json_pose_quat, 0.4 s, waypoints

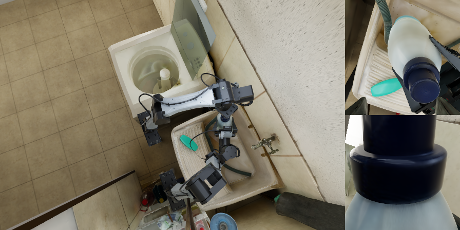R 396 60 328, 43 90 0, 88 -41 25, 75. L 370 99 443, 25 -10 -96, 36 -91 19, 56. Camera 80 9 1233, 8 19 -98, 93 -37 0
{"right": {"position": [0.396, 0.060, 0.328], "rotation": [0.298, -0.546, -0.452, -0.639], "gripper": 0.075}, "left": {"position": [0.370, 0.099, 0.443], "rotation": [0.075, 0.972, 0.192, 0.112], "gripper": 0.056}}

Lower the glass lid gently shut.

{"right": {"position": [0.396, 0.060, 0.329], "rotation": [0.298, -0.545, -0.452, -0.640], "gripper": 0.040}, "left": {"position": [0.356, 0.154, 0.469], "rotation": [0.096, 0.926, 0.324, 0.168], "gripper": 0.096}}
